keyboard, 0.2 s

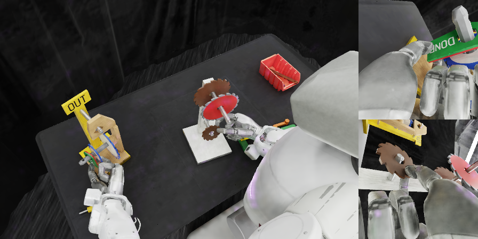R 141 840 536, -96 -8 -27, 28 -29 -91, 0, tips -36 -91 190, -38 -97 191, -24 -78 98, -3 -82 92, 18 -87 80. L -280 863 406, -79 -1 61, 61 -10 79, 4, tips -39 86 191, -40 97 191, -25 75 101, -5 78 96, 15 81 86. Camera 960, 1 83 56, 100 -1 0

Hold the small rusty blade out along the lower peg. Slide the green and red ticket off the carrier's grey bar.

R> d11 s14 q1 L> a3 r2 s4 x4
